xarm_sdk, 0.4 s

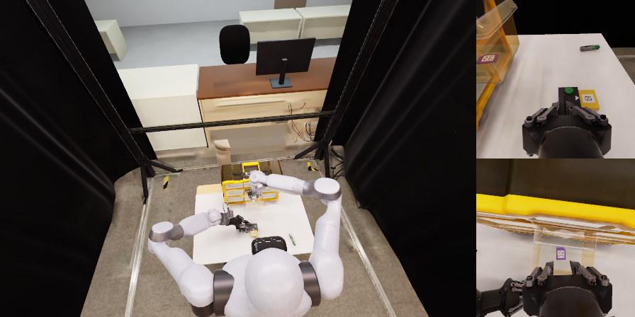R 537 -53 189, 14 0 -99, 14 -99 2, 34. L 420 -10 45, 1 -76 -65, -100 -2 1, 13. Camera -80 74 1383, 63 -3 -78, -9 -100 -3
right.set_servo_cartesian([536.7, -53.0, 189.1, 179.1, -7.9, 8.2])
right.set_gripper_position(321)
left.set_servo_cartesian([419.6, -10.0, 44.9, 179.5, -49.8, -88.5])
left.set_gripper_position(122)

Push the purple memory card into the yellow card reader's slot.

right.set_servo_cartesian([539.9, -53.3, 171.0, 179.6, -5.9, 7.9])
right.set_gripper_position(323)
left.set_servo_cartesian([419.5, -10.1, 44.9, 179.5, -49.8, -88.5])
left.set_gripper_position(15)
